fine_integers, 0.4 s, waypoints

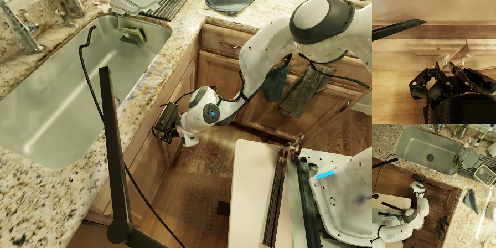R 612 -183 -288, 57 -12 -82, -20 -98 0, 39. Camera 434 240 520, 10 -52 -85, -98 -19 0
61249,-18306,-28816,29172,-3008,9304,3864

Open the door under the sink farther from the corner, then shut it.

60829,-18584,-29718,29345,-2897,8920,3847
